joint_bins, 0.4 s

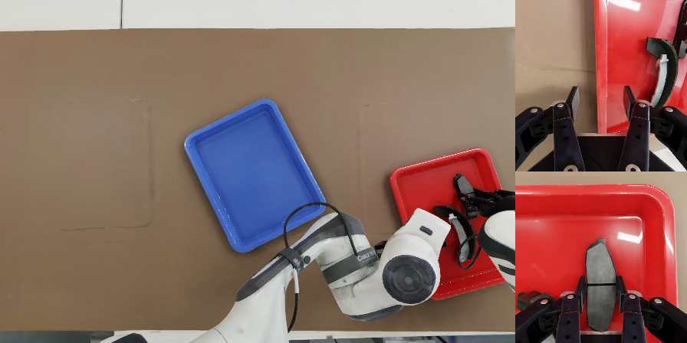R joints -5 -3 -9 -153 41 166 -65, 466 -529 22, 34 10 -93, 24 -97 -1, 37. L joints -58 46 -14 -73 6 143 -79, 363 -352 67, 7 -41 -91, 21 -88 42, 53. Camera 441 -4 865, 11 1 -99, -1 -100 -1

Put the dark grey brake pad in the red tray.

128 128 128 128 129 128 127 1 131 128 124 127 132 129 126 153
